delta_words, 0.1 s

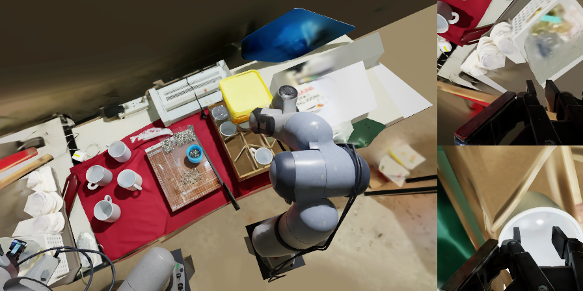R 250 1123 500, 0 100 0, -100 0 -7, 43. L -558 742 -50, -47 86 19, -38 1 -93, 20. Camera 1200, 0 94 35, 100 0 0

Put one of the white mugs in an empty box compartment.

R right 4 down 8 near 1 close 22 L right 0 open 1
